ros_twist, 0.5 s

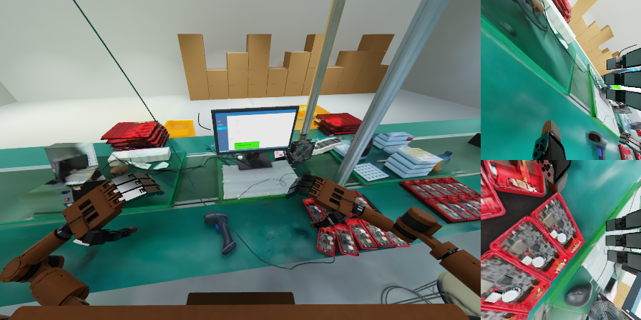R 504 -337 29, 3 -3 -100, -100 -1 -3, 114, tips -143 -28 145, -226 -162 111, -203 -194 107, -177 -221 93. L 440 424 116, 33 -1 -94, 94 1 33, 121, tips -132 38 143, -217 178 106, -191 208 105, -162 233 93. Base. Camera 83 -2 672, 79 0 -61, 0 -100 0

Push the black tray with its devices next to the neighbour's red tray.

right_twist: {linear: {x: -0.003, y: 0.026, z: 0.006}, angular: {x: -0.03, y: 0.00, z: -0.03}}
right_gripper: {position: 0.114}
right_thumb: {thumb_x: 0.022, thumb_y: -0.003, thumb_z: 0.005}
right_index: {index_x: 0.000, index_y: 0.000, index_z: 0.000}
right_middle: {middle_x: 0.000, middle_y: 0.000, middle_z: 0.000}
right_ring: {ring_x: 0.000, ring_y: 0.000, ring_z: 0.000}
left_twist: {linear: {x: 0.000, y: 0.000, z: 0.000}, angular: {x: 0.00, y: 0.00, z: 0.00}}
left_gripper: {position: 0.121}
left_thumb: {thumb_x: 0.000, thumb_y: 0.000, thumb_z: 0.000}
left_index: {index_x: 0.000, index_y: 0.000, index_z: 0.000}
left_middle: {middle_x: 0.000, middle_y: 0.000, middle_z: 0.000}
left_ring: {ring_x: 0.000, ring_y: 0.000, ring_z: 0.000}
cmd_vel: {linear: {x: 0.000, y: 0.000}, angular: {z: 0.000}}
